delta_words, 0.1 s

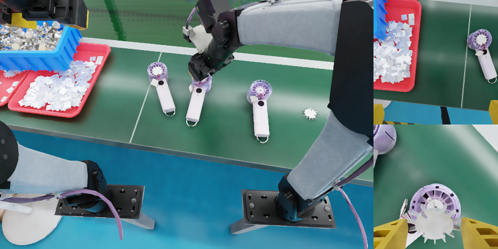R 40 447 454, -23 88 42, 80 -8 60, 45. L -264 244 380, 1 89 45, 100 1 -4, 90. Camera 549, -2 86 51, 100 2 0

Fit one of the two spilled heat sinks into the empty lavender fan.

R left 3 down 14 away 7 tipaway 1 close 7 L right 0 open 1
